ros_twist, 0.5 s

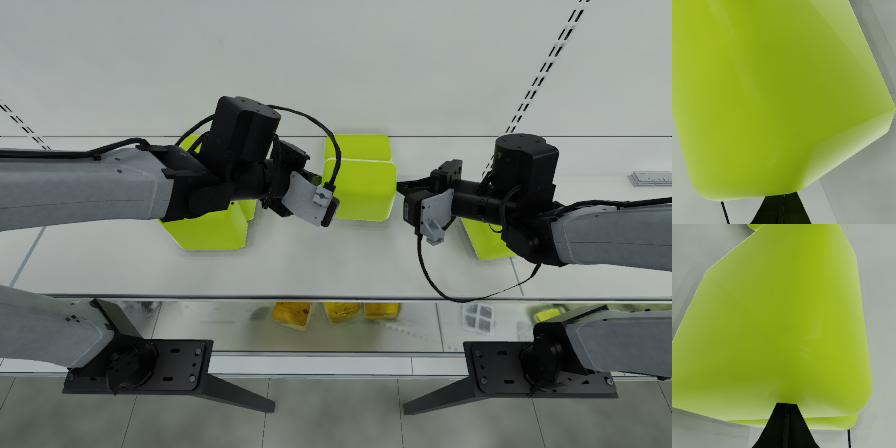R 270 -109 118, 48 80 -34, 48 9 88, 0. L 282 37 126, 52 -58 -63, -53 36 -77, 0. Camera -83 -3 565, 53 1 -85, 1 -100 -1

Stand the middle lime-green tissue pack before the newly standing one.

right_twist: {linear: {x: 0.001, y: 0.000, z: 0.000}, angular: {x: 0.00, y: 0.00, z: 0.01}}
right_gripper: {position: 0.000}
left_twist: {linear: {x: 0.000, y: 0.001, z: 0.001}, angular: {x: 0.00, y: 0.00, z: 0.01}}
left_gripper: {position: 0.000}
